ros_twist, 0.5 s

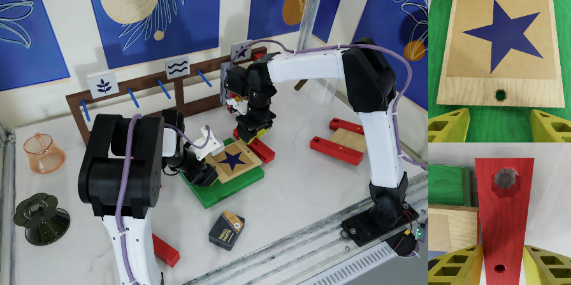R 356 -125 53, 3 0 -100, 24 -97 1, 33. L 307 46 39, 9 -63 -77, -99 -15 0, 51. Camera -200 257 693, 65 -29 -70, -41 -91 0

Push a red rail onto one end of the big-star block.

right_twist: {linear: {x: 0.001, y: 0.001, z: 0.001}, angular: {x: 0.00, y: -0.01, z: -0.01}}
right_gripper: {position: 0.000}
left_twist: {linear: {x: 0.001, y: -0.011, z: -0.010}, angular: {x: -0.02, y: 0.01, z: 0.13}}
left_gripper: {position: 0.050}
